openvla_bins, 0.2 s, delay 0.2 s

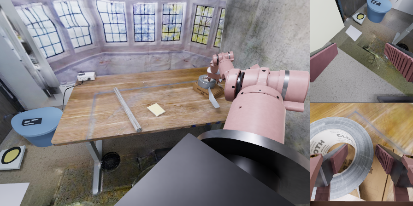R 452 -164 1137, 34 25 91, 84 35 -41, 53. L -719 533 505, -52 18 84, 71 -46 54, 81. Base. Head -45 41. Camera 724, 0 -75 -66

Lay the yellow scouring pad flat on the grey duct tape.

127 116 117 127 128 128 172 128 128 128 128 128 128 255 128 128 128 128 128
